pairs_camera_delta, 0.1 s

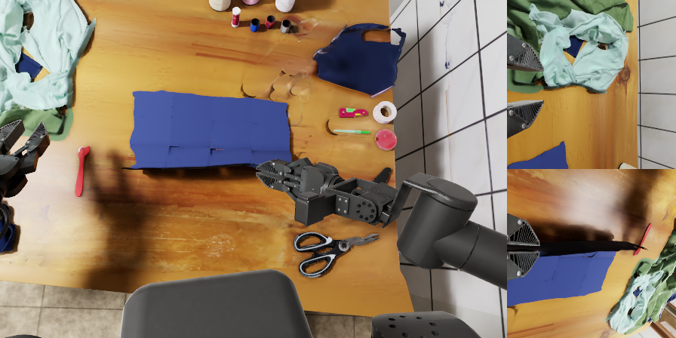R 22 -1 774, -75 -21 63, 4 -96 -26, 9. L -433 -78 725, 1 -67 74, 99 10 8, 37. Camera 880, 10 -20 -97

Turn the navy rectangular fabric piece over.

R: position x=-2 y=+27 z=+14 rotation rx=-1.5 ry=-0.3 rz=-0.5 grip=-9 | L: grip=+1
